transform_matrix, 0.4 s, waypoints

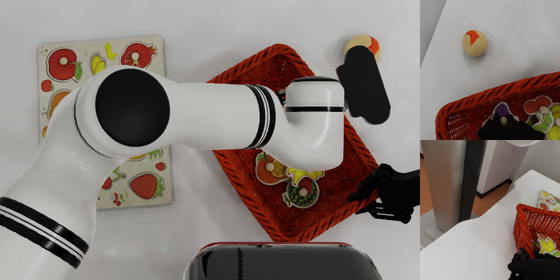R 174 -174 80, -19 72 -67, 81 51 31, 14. L 315 -72 38, 22 1 -98, -94 -28 -21, 20. Camera 139 39 851, 17 2 -99, 1 -100 -2
right matrix: -0.559 0.806 -0.195 0.174 0.479 0.506 0.718 -0.174 0.677 0.308 -0.669 0.080; gripper: 0.014
left matrix: 0.276 -0.936 0.220 0.315 -0.960 -0.281 0.009 -0.072 0.053 -0.214 -0.975 0.038; gripper: 0.020

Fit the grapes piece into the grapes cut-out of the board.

right matrix: -0.561 0.807 -0.186 0.174 0.482 0.501 0.718 -0.174 0.673 0.313 -0.670 0.080; gripper: 0.010
left matrix: 0.274 -0.934 0.229 0.315 -0.959 -0.282 0.001 -0.072 0.064 -0.220 -0.973 0.034; gripper: 0.000
